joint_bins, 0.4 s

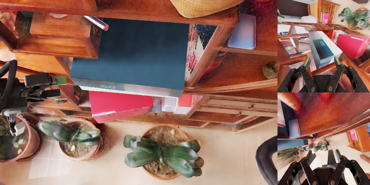R joints -7 -58 -3 -162 5 126 4, 349 -346 762, 40 5 -92, -19 -97 -14, 91. L joints 61 -6 -42 -162 -82 110 -111, 365 216 553, 31 -85 -42, -15 39 -91, 90. Camera 164 -16 1291, 27 2 -96, 9 -100 0

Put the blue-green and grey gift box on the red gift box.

103 156 155 126 178 121 190 255 128 128 128 128 128 128 128 255
